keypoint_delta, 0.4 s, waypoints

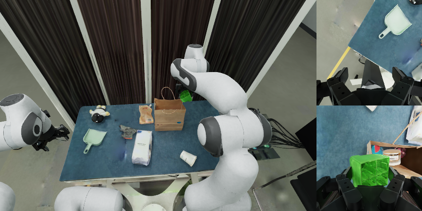R 183 770 704, -2 99 -10, -99 -3 -12, 70. L -478 746 358, 0 100 0, 78 0 62, 85. Camera 1090, 1 78 63, 100 -2 0

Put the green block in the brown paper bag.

R448501477464498505543503519 L500500500500500500500500500
